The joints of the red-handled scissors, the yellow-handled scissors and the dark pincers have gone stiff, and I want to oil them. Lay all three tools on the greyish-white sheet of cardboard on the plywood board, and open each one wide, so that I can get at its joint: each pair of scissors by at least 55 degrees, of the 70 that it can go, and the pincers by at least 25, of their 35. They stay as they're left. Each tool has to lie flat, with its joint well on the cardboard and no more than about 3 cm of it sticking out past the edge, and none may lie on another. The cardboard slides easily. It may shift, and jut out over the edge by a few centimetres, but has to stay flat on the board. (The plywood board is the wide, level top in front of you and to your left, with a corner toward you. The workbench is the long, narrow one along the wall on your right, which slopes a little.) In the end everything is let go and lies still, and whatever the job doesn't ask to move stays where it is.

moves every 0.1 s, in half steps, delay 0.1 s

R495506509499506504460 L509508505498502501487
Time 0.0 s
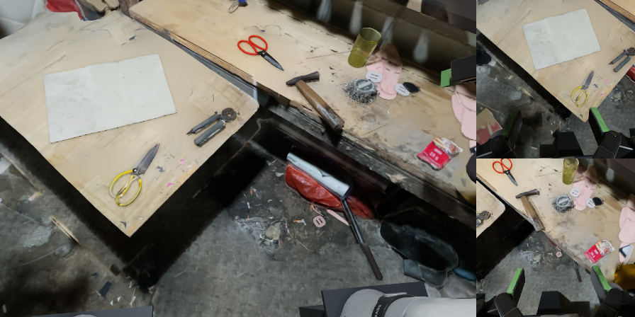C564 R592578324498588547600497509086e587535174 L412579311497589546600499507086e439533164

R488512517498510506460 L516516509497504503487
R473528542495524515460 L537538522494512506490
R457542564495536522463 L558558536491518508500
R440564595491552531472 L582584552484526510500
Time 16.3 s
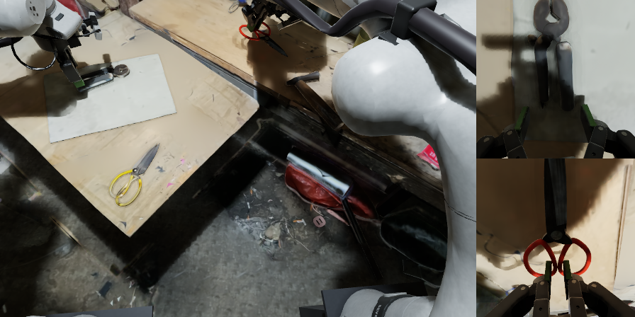C564 R521648430481597517420495440015e558556306 L398663390500600499546499411067e410540287

hold
hold
hold
L499500502500500500460
L499500502500500500460
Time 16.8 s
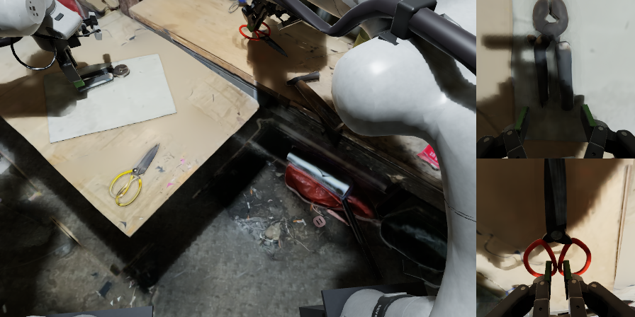C564 R521648430481597517420495440015e558556306 L398663389500600499546499411063e410540287

L500500500500500500460
L500500500500500500460
L500500500502500501460
L500500500502500501468
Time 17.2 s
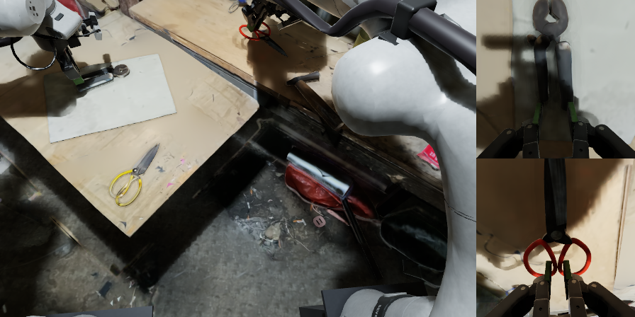C564 R521648430481597517420495440015e558556306 L398663389500600499546499411028e410540287

L500506500502500501478
L500512500500498500488
L500520500
L499528502
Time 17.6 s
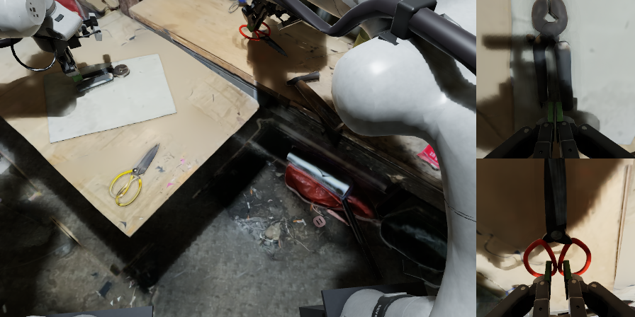C564 R521648430481597517420495440015e558556306 L398663389500600499546499411001e410540287

L501530504
L501532509
L501530511
L501528511
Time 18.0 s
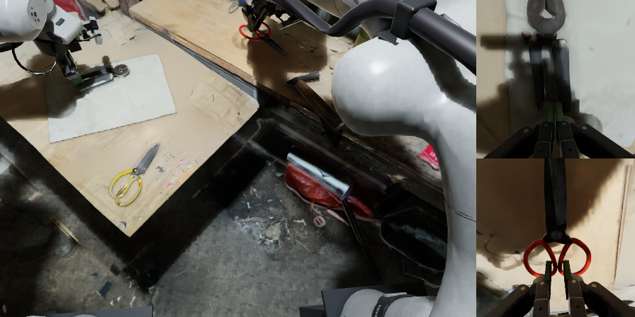C564 R521648430481597517420495440015e558556306 L397666388500600499546499411001e410541287

L501522511
L503520511
L503518511
L503518511
L503518511
L503518509
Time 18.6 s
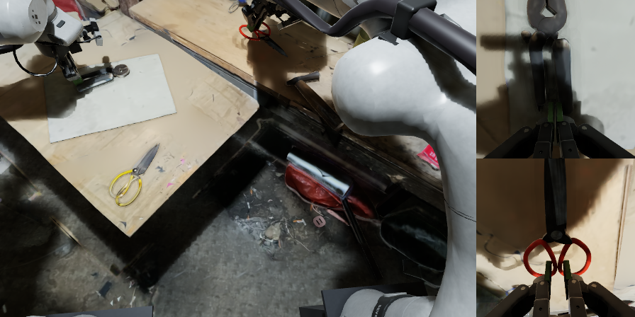C564 R521649430481597517420495440015e558556306 L397667388500600499546499411001e410541287

L504516507
L504512507
L505510506
L505508504
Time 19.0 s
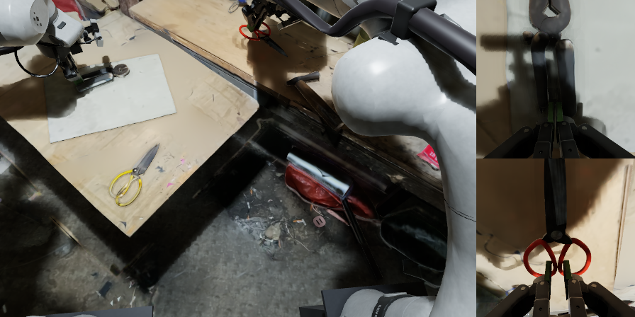C564 R521649430481597517420495440015e558556306 L397668389500600500546500411001e410542288

L506506502
hold
hold
hold
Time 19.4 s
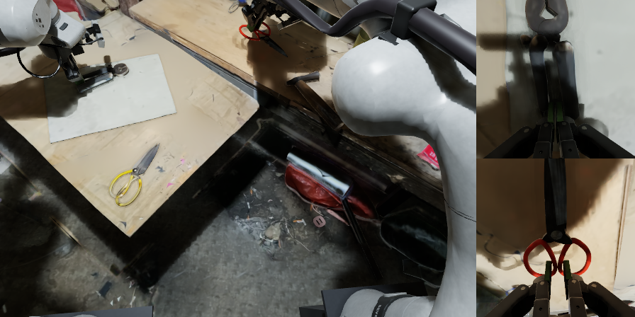C564 R521649430481597517420495440015e558556306 L397669389500600499546499411001e410543288

L502498499500498500540
L502500499500496500540
L503502497500492500540
L501504496500488500536
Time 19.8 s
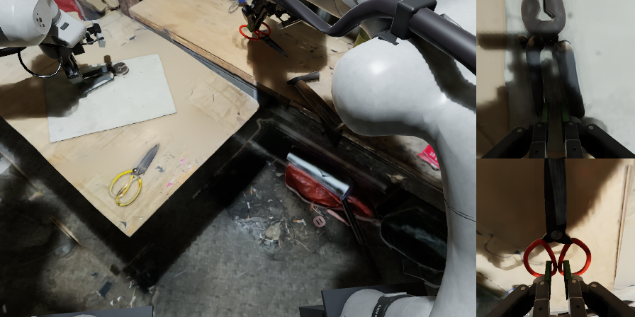C564 R522649430481597517420495440015e558556306 L398669389500600499547499412019e410543288

L497504495502488501527
L497504495502488499517
L495504496502490499508
L495500496502494499500
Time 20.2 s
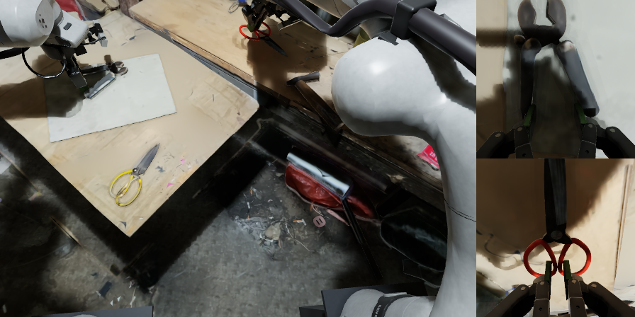C564 R521648430481597517420495440015e558556306 L399669389500600499552499415051e411543289

L493500496
L493500496
L493500496
L493500496
L493500496
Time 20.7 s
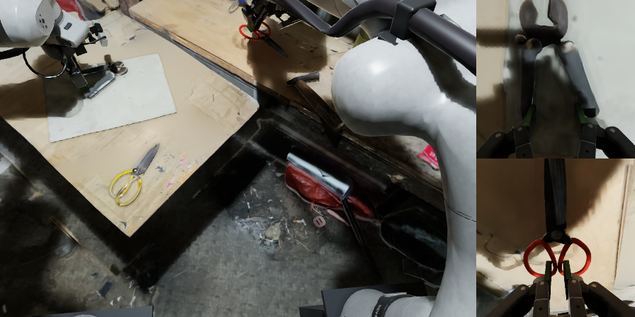C564 R521649430481597517421495440015e558556306 L399669389500600499553499415051e411543289

L493500496
L493500496
L493500496
L493500496
L493500496
L493500496
L493500496502498501480
L493500496502498501480
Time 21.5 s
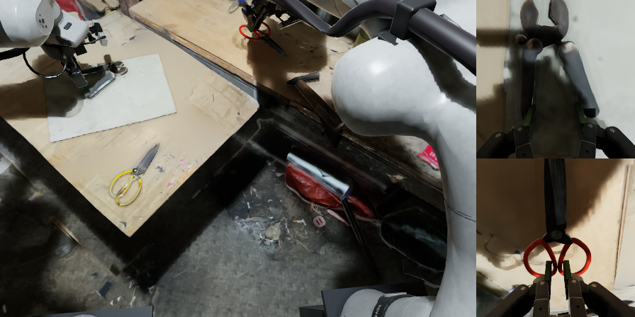C564 R521649430481597517421495440015e558556306 L398669389500600499553499415047e410543289

R490496493500498500490 L495486494500500500484
R479494487502496501490 L499466496501500498494
R450486472502490501490 L507440490
R425480456502484501490 L512420483501498498500
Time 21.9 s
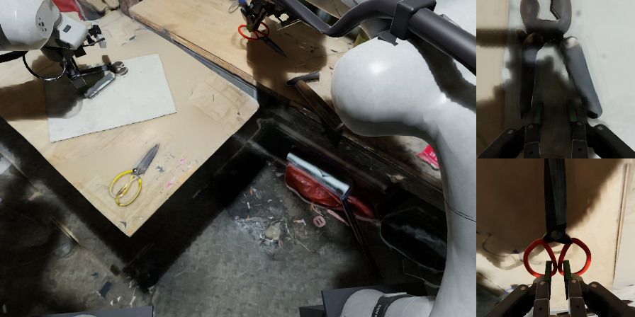C564 R519648430480596517421495439015e557556305 L397670389500600500554500416030e411542288

R393474432502474501490 L530420444500490500500
R371470415502468501490 L550428404498484499500
R359476399502464501490e449450447 L574446360496476499500
R357484392502462501490e449452447 L591462331498472499500
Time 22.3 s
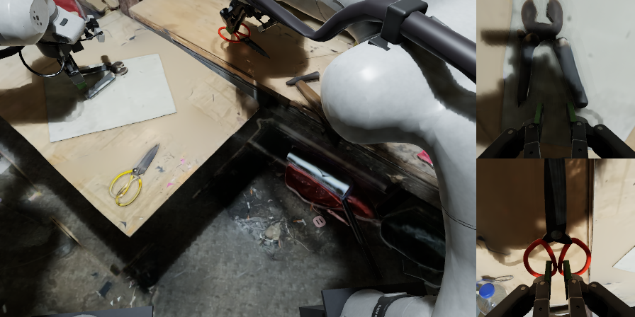C564 R500646423477596516430495429015e551554302 L402663383500600500560500420030e413535283

R358494390502462501490 L597472312500468500500
R360500390502462501490 L598474302500466500500
R363512393503462503490 L597474298500464500500
R364522396503462503490 L595474299502464501500
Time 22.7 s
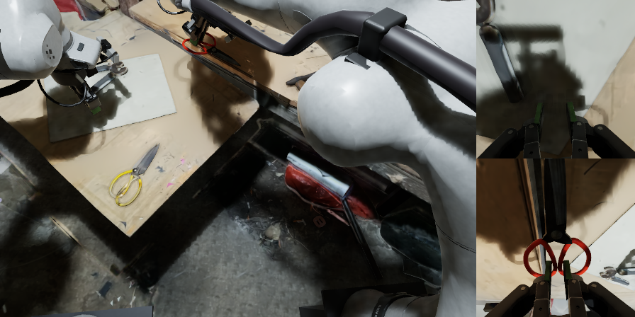C564 R478646410475596513442496418015e544553298 L414664363501600499571499430030e419524273

R367532401503464503490 L592474302501464502500
R368542405506464502490 L591474306501466502500
R366548411508464502490 L582474320501468502500
R364552417508464502490 L575474337503470503500
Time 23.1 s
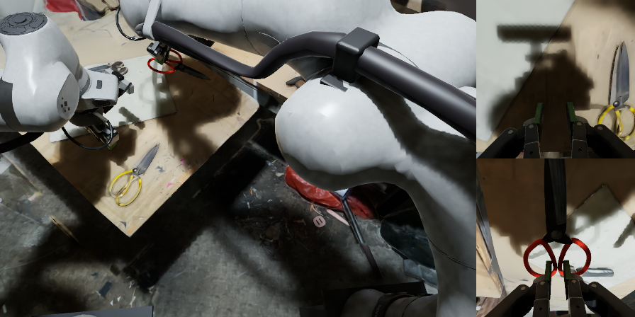C564 R455650395470595510458496410015e537555294 L428665337501600498583498444030e427515260

R371554429508466502490 L558474363503476503500
R380556440508468502490 L548476385503480503500
R408562459508474502490 L533478414503486503500
R428566474508480502490 L523480438503490503500
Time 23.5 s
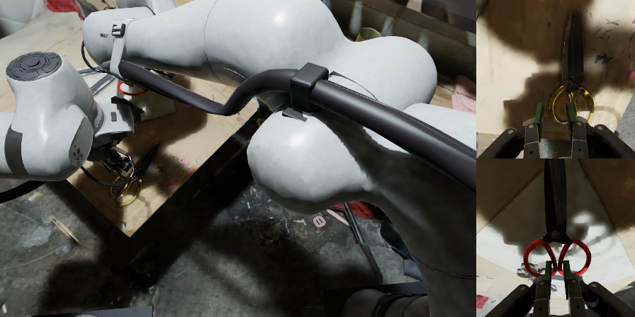C564 R434659381467594507474498404015e530562291 L439665316502600498590498456030e432510248

R459562492506486502490 L512480460503494503500
R479554502504490499490 L507482477
R489540507504494499490 L504482487
R494526506504494501490 L503484490
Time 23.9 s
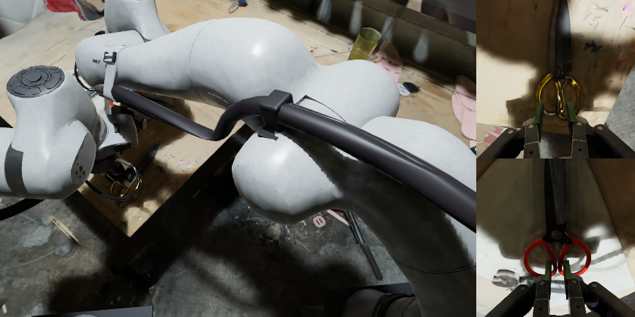C564 R429668379467594506477499403015e527570291 L440664313501600498591498458030e434509244

R496514505 L505486491
R498506501 L505486491
L502486492
L500488494
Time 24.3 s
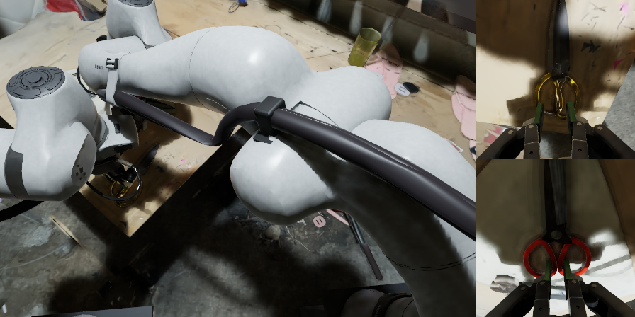C564 R429670380467594507478500402015e527572292 L441663312501600499591499458030e435508242

L497492495
L497498497
hold
hold
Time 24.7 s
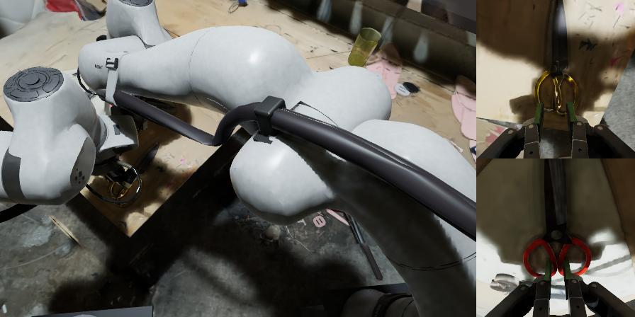C564 R429670380467594507479500402015e527572292 L440662311500600500591500458030e435508240

hold
hold
hold
hold
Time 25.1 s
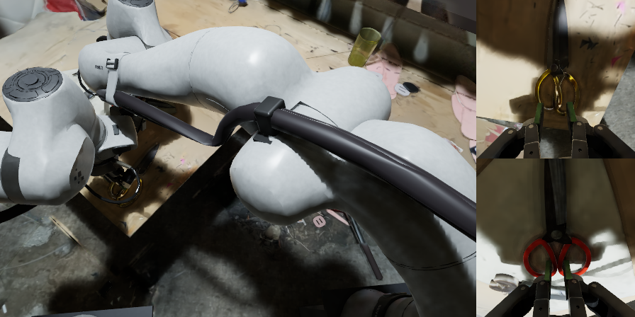C564 R429670380467594507480501402015e527573292 L440662311500600500591500458030e435508239

hold
L501502504
L501502504
R499500498498502499519 L501506504
R501500498498500499519 L501510504
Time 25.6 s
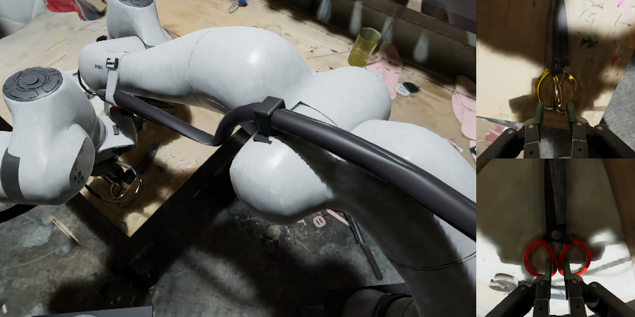C564 R429670380466594507480500402015e527573292 L440662311500600500591500458030e435508240

R501488498498500499519 L503520503
R500474500501500498510 L503526505
R521448498499500496500 L505534506
R543426496498500493500 L503538509
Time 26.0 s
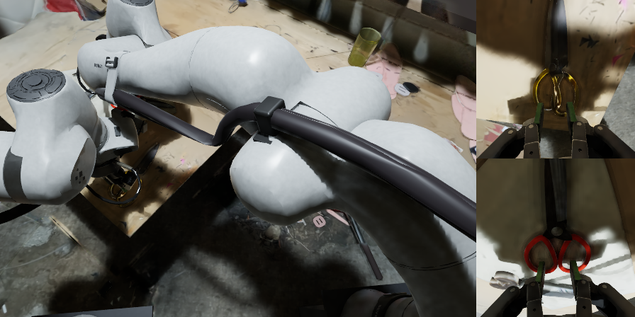C564 R428668380466594507480500402033e527571292 L440664310500600498591499458030e435508242

R599418492496500486500 L505536510
R649418485494500479500 L505532510
R693432477491500474500 L503526509
R717442468488500471500 L501520511
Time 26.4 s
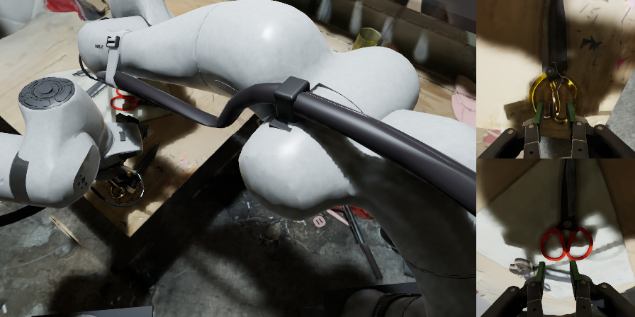C564 R439657384469595509479502402033e531559290 L441669310500600498591499458030e433510248

R727450461488498471500 L499516510
R729454455488498471500 L497514510
R725456454490498470500 L497510510
R720456452490498470500 L498508508
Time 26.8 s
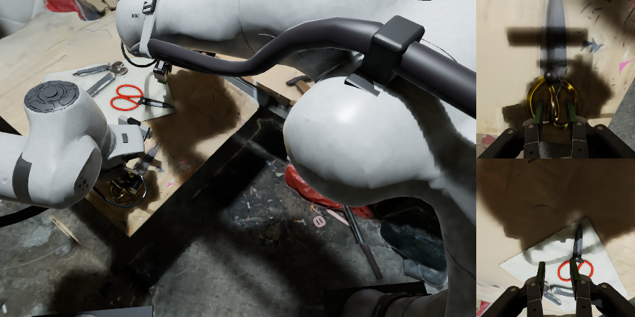C564 R468651384480598505478501402033e540543287 L441670311500600497591499458030e432511251

R700458454492498472500 L498504508
R683460455492498477500 L498504508
R655466459494498479500 L498502508
R633470463493498481500 L498502508
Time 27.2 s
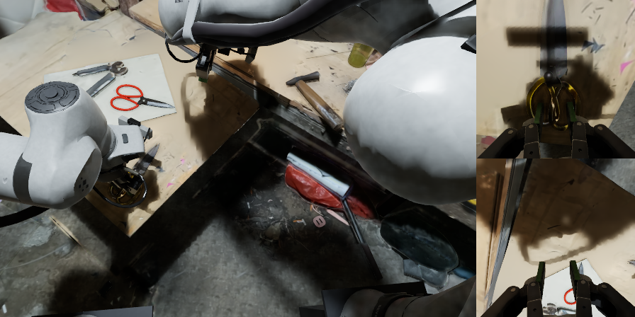C564 R493646382490599503478501402033e548533283 L441671311500600498591499458030e432511251

R602476468494498486500 L498504506
R580480472495496488500
R555484477497496491500
R540488479499498491500 L504500499
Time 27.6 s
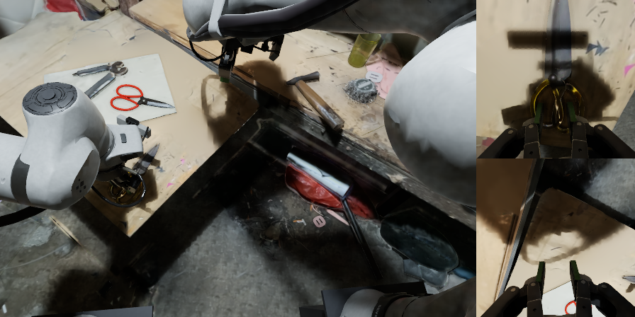C564 R504644380493600502479500402033e552528281 L441671312500600499591499458030e432511252

R531490482499498491500 L502498499
R528490483498498493500
R526490485498498493500
R525490487498498493500
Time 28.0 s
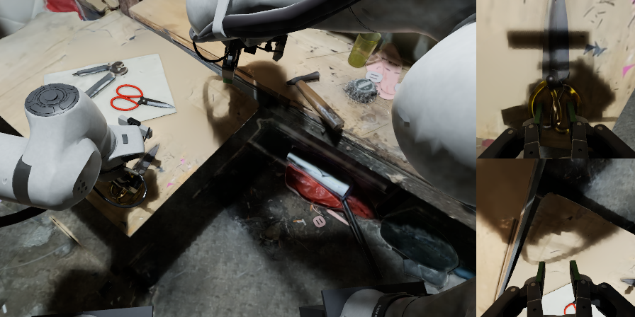C564 R504644380494600501479500402033e552527280 L441671312500600499591499458030e432511252

R522490488498500493500
R515492492
R510496495
R502500499
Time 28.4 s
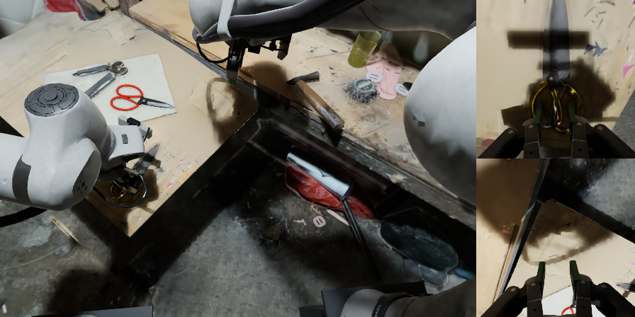C564 R507643378497600501481500402033e553526279 L441671312500600499591499458030e432511252

hold
R498502501
R497502503
R497502503
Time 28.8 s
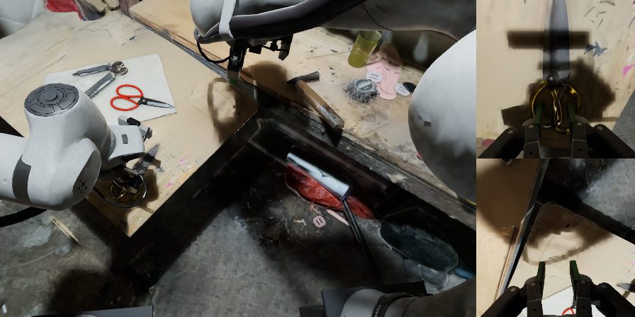C564 R508643378497600500479500402033e554526279 L441671312500600499591499458030e432511252

R497502503
R497502503
R497502503
R497502503
R497502503
R497502503 L501500496
R497502503 L500502494
R497502503 L500502492
R497502503 L500502492
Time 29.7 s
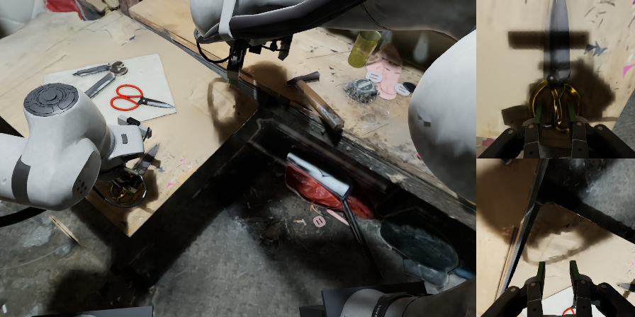C564 R508643378497600500479500402033e554526279 L441671311500600499591500458030e432511252

R497502503 L500502492
R499502504 L499502496
R499502504
hold
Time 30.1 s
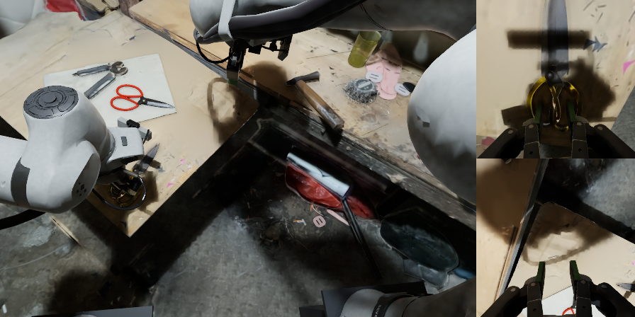C564 R507643378497600500479500402033e554526279 L441671310500600499591499458030e432511252

hold
hold
hold
hold
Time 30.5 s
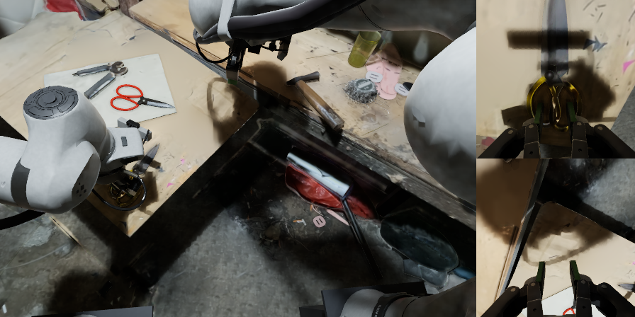C564 R507643378497600501479500402033e553526279 L441671310500600499591500458030e432511252

hold
hold
L502500501500500500470
L502500501500500500470
